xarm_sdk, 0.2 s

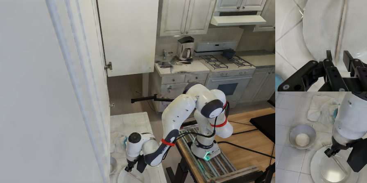R 568 25 65, 8 -3 -100, 71 71 3, 27. Camera 656 510 1082, -21 -77 -60, -96 26 0
arm.set_servo_cartesian([567.7, 24.7, 64.5, 178.0, 4.5, 134.8])
arm.set_gripper_position(266)

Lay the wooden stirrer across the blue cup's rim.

arm.set_servo_cartesian([566.3, 34.2, 54.5, 180.1, 4.5, 131.9])
arm.set_gripper_position(264)
